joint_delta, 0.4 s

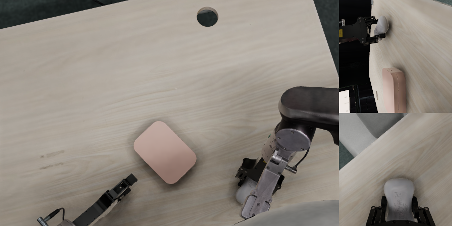R joints 46 50 -93 -99 -14 -1 57, 200 -138 25, -29 25 -93, 64 76 0, 43. L joints 20 41 28 -87 85 -26 23, 256 121 53, 46 -80 -39, -19 33 -92, 54. Camera 155 54 1092, 22 -5 -98, -24 -97 0

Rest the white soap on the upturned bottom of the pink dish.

R518524511455514515523482 L499501500497500501499501
